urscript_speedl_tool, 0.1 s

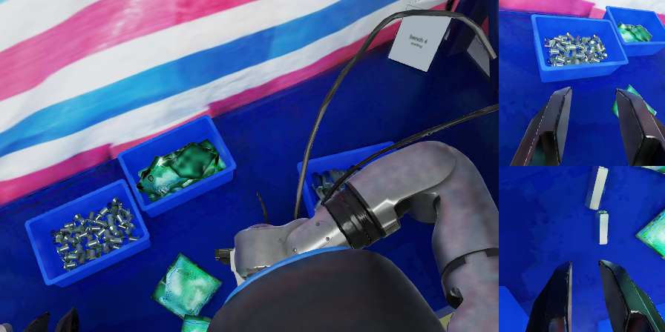R 10 722 154, -1 100 9, -100 0 -7, 20. L -218 639 81, 8 50 86, 93 -35 12, 34. Camera 768, 0 92 39, 100 0 0

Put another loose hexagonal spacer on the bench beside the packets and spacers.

speedl(in_tool([-0.164, -0.179, -0.070, 0.03, 0.09, 0.64]), a=5) # right
rq_move(194) # right
speedl(in_tool([0.000, 0.000, 0.000, 0.00, 0.00, 0.00]), a=5) # left
rq_move(148) # left
